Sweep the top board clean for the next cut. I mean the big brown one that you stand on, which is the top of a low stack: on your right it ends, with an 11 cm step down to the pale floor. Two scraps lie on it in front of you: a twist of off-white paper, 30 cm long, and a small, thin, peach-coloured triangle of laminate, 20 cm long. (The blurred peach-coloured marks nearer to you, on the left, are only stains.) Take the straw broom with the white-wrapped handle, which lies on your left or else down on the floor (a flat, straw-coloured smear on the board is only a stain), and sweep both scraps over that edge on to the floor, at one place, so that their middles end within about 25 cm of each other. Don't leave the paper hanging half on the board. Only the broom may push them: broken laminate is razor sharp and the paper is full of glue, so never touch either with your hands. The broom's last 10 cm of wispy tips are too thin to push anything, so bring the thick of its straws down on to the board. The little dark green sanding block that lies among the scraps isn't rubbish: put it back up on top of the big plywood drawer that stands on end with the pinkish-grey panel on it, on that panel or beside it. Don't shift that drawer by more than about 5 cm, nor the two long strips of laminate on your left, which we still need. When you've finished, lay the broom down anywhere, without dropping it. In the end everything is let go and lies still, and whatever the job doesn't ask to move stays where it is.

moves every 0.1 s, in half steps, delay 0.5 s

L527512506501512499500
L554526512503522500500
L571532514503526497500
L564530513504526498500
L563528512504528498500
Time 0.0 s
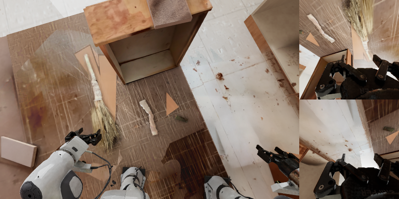C579 R644674225506588547401501510088e611628079 L422675247505588546400502508088e453623101

L566528515504526498500
L566530515503526497494
L563528515503526497494
L563530515503526497495
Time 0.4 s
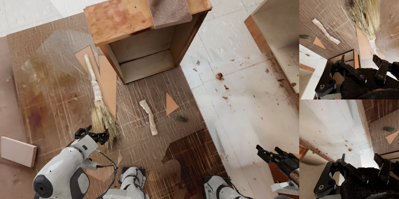C579 R644674225506588547401501510088e611628079 L433680249513588546403502523088e449624102

L564530516504526498500
L564530516504526498500
L561530516504526498500
L563532515503526497500
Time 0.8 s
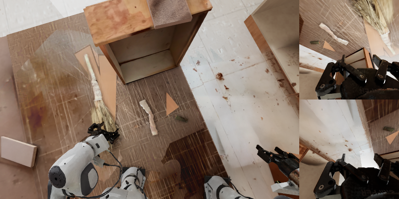C579 R644674225506588547401501510088e611628079 L446686251522587544409502542084e442625103

L563532515503526497500
L563532515503524497500
L563532515503524497495
L563532515503524497495
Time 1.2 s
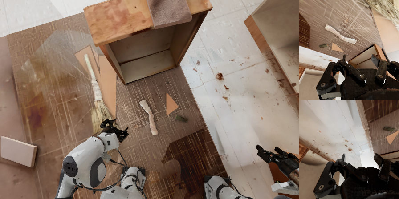C579 R644674225506588547401501510088e611628079 L460692253531586541419502559082e435624109

L563532515503524497500
L561534513503524497500
L561534513501524496500
L561534513501524496500
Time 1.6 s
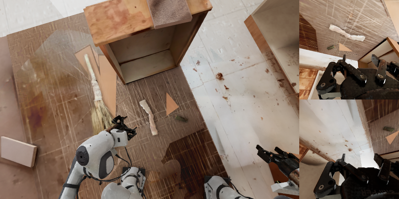C579 R644674225506588547401501510088e611628079 L473699256540585535431502573081e428622118

L561534513501522496500
L561536513501522496500
L560536512501522496500
L560536512501522496494
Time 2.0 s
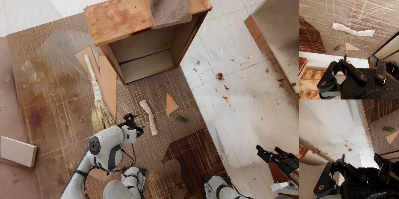C579 R644674225506588547401501510088e611628079 L486706258547584529446502584076e424619131

L560538512503522494494
L560540512503522494500
L560540512501520496500
L560538512501520496500
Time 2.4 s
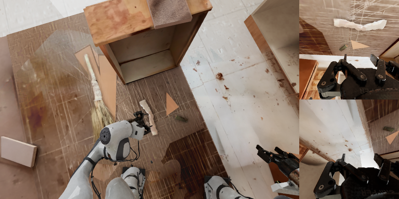C579 R644674225506588547401501510088e611628079 L499713259553582521461502592076e421617146

L560538512501520496500
L558540511500520494500
L558540511500520494500
L561540510501520493500
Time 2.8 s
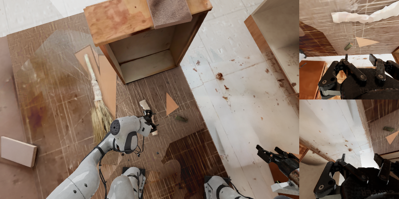C579 R644674225506588547401501510088e611628079 L511721261559580512477502597070e421617163

L560540509501520493495
L560542509501520493495
L558540511500520494500
L560542509500522494500
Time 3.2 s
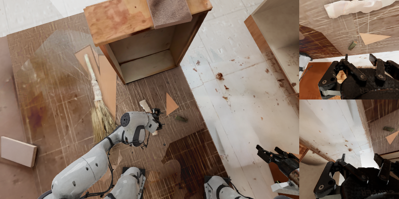C579 R644674225506588547401501510088e611628079 L525730262562578502494502600070e423621182

L555538508501520496500
L546532510501516496500
L534524507500512497500
L517512505499506499500
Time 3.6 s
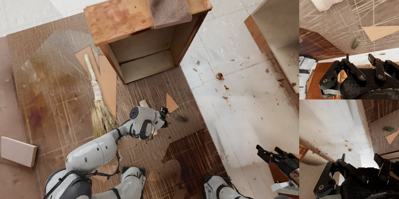C579 R644674225506588547401501510088e611628079 L538739263566575493509502600065e426628198

L516510504500506500500
L516512501501508499500
L523514502500508497500e505526524
L519512504
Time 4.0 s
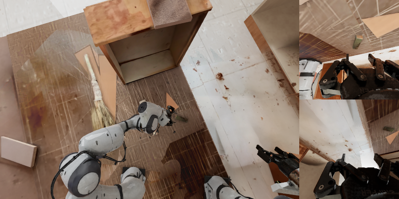C579 R644674225506588547401501510088e611628079 L547745264566573486520501598065e429635208

L511510502500504500500
L511508502500504500500
L516508504500506500500
L514510502500506497500
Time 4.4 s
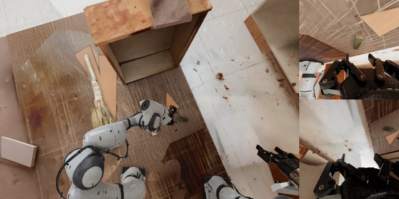C579 R644674225506588547401501510088e611628079 L550747264566573483525501597065e431638212

L509506503
L503502503
hold
hold
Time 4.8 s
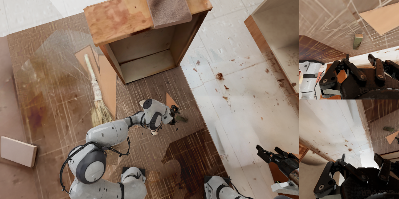C579 R644674225506588547401501510088e611628079 L553749264566572481527500596065e432641215

hold
L518524495
L536548490
L544554491
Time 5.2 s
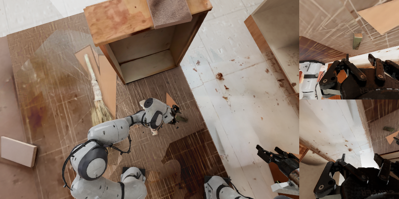C579 R644674225506588547401501510088e611628079 L554750265567572479529500596065e433643217

L537554496
L525554499501500501500
L517540499
L517530499
L506522503
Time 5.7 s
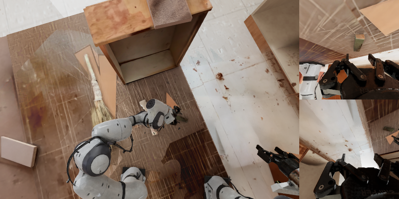C579 R644674225506588547401501510088e611628079 L559756263566572479530500595065e436646220

L501520501
L504514501
L501504501500500500460
L499502501500500500460
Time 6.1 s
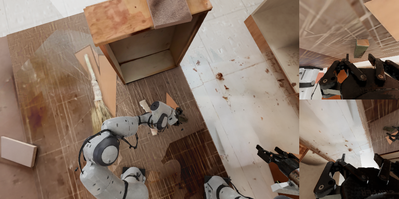C579 R644674225506588547401501510088e611628079 L564765262566572479530500595065e442653226

L500500500500500500460
L500500500500500500460
L500500500500500500460
L500500500500500500469
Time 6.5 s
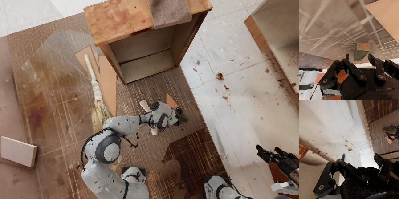C579 R644674225506588547401501510088e611628079 L565768262566572479530500595063e443654227

L500500500500500500471
L500500500500500500471
L500500500500500500471
hold
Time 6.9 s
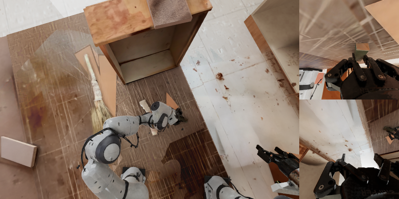C579 R644674225506588547401501510088e611628079 L565768262566572479530500595030e443654227

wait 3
L487452505500492500490
L478404509500484500490
L461372510501480501490
L456382506499480501490
L455394513499476499490e449442428
L448396520499474499490e448448424
L437398524500472500490
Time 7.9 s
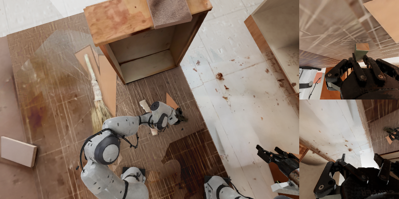C579 R644674225506588547401501510088e611628079 L563759264568572483525500597029e440649223

L437400524499474501490
L440402523499472501490
L439402525500472500490
L436404525500472500490
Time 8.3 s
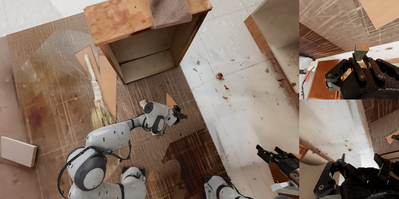C579 R644674225506588547401501510088e611628079 L555738267569572493510500600029e433635210

L436406525500472500490
L436404528499470501490
L439406525499470501490
L439406525499472501490
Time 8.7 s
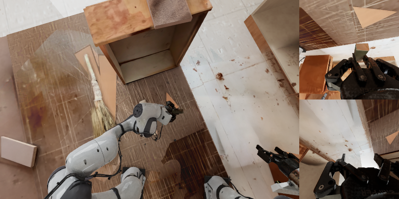C579 R644674225506588547401501510088e611628079 L543717274569572508489500599029e426625193

L436406528499472501490
L436406528499470501490
L437406529500470503490
L439408528500472503490
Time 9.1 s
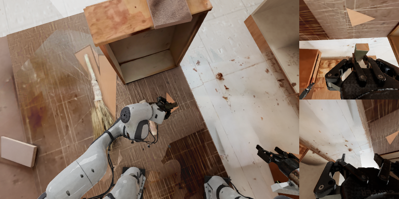C579 R644674225506588547401501510088e611628079 L529697281566572523468500595029e423618175

L437408529499472501490
L436406531499470501490
L437406532499470501490
L439408531499470501490
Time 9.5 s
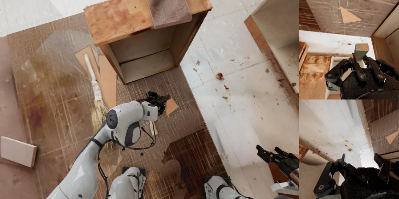C579 R644674225506588547401501510088e611628079 L514674288559571538446500584029e425614160

L439408531499472501490
L439408531499470501490
L439406531499470501490
L439406533500470503490
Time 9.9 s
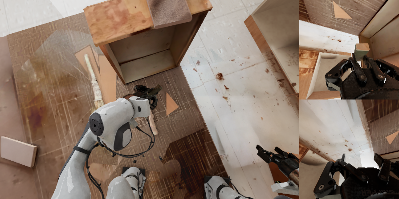C579 R644674225506588547401501510088e611628079 L502657294551571548431500572029e428612153

L437406532499470501490
L438410538499470501490
L438412543499472501490
L439428560499472501490
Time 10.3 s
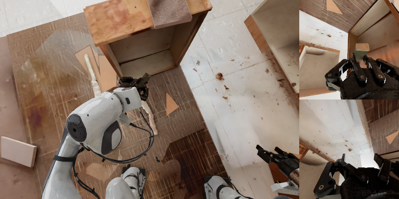C579 R644674225506588547401501510088e611628079 L489637301539571558417500556029e434609150

L440440570497474500490
L456464574499480499490
L469480569500486500490
L471490563500490500490
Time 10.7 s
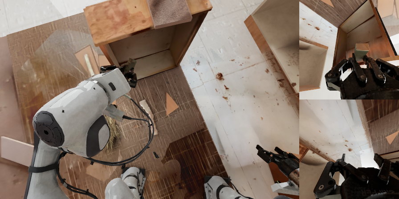C579 R644674225506588547401501510088e611628079 L476617308525571565407500537029e443606153

L471496566500492500490
L476498567500492500490
L480504566500492500490
L486502542
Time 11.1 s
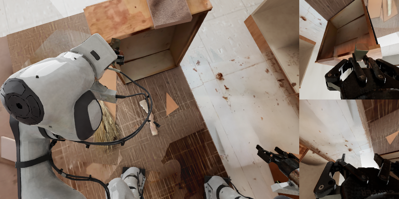C579 R644674225506588547401501510088e611628079 L464606321513572568402500520029e455604165

L487498529500498500490e508516538
L487496526501496499490e498514534
L484504532
L498506531
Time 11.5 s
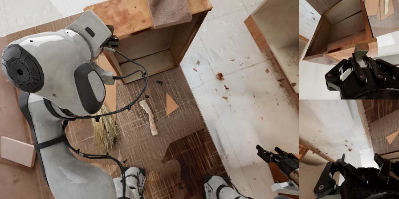C579 R644674225506588547401501510088e611628079 L459606335508572569401500512029e469606179

L497502521500498500490
L492498514
L496500513
L498502517499498499490
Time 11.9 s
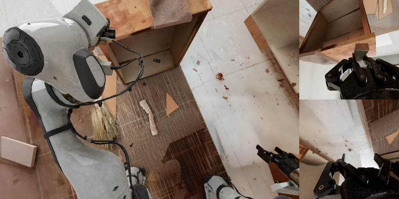C579 R644674225506588547401501510088e611628079 L455607342506572569400500509029e474610190

L495502517
L496500516
L497500509
L499500504
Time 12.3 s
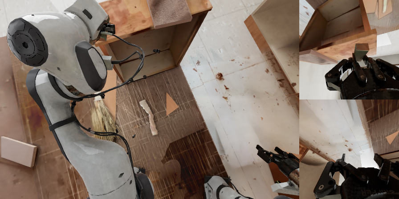C579 R644674225506588547401501510088e611628079 L454607345505572569400499508029e475613195

hold
hold
hold
hold
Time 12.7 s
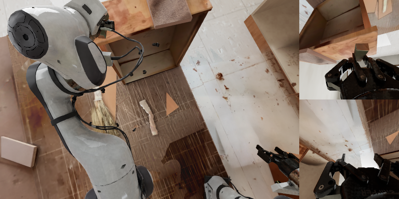C579 R644674225506588547401501510088e611628079 L453608348505572569400500507029e474615199

hold
hold
hold
L498520523500498500490
L497540544
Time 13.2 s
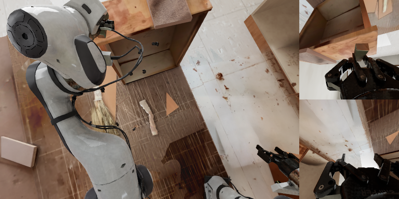C579 R644674225506588547401501510088e611628079 L453607348505572569400500507029e474616199

L496544551503496500490
L501528528
L503514503
L500508494
L497504497
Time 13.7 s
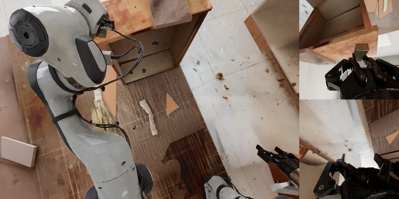C579 R644674225506588547401501510088e611628079 L453610351505573569400500507029e474616201

L499502499499500501524
L499502499499500501524
L499502499500500500524
L499500499500500500515
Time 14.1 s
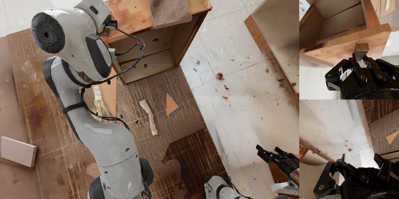C579 R644674225506588547401501510088e611628079 L453616356504572570400500506029e475619204

L500500500500500500505
hold
hold
hold
